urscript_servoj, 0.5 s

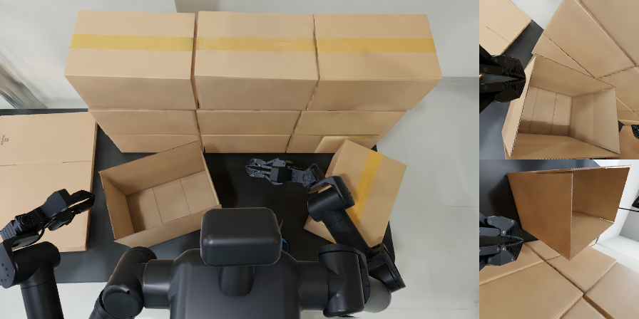R joints 2 -35 17 -127 10 19 54, 395 -43 300, 33 78 -54, 91 -12 39, 0. L joints 45 29 64 -134 3 22 -81, 262 457 367, 53 -34 -77, -76 -59 -26, 0. Camera -10 5 1444, 35 -2 -94, 0 -100 2
servoj([0.0425, -0.6170, 0.3012, -2.2090, 0.1744, 0.3291, 0.9354]) # right
rq_move(255) # right
servoj([0.7916, 0.5102, 1.1112, -2.3344, 0.0453, 0.3763, -1.4083]) # left
rq_move(255) # left

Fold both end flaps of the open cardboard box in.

servoj([-0.0470, -0.6041, 0.3792, -2.1551, 0.2038, 0.2972, 0.9738]) # right
servoj([0.8047, 0.5174, 1.0888, -2.3185, 0.0206, 0.3361, -1.3993]) # left
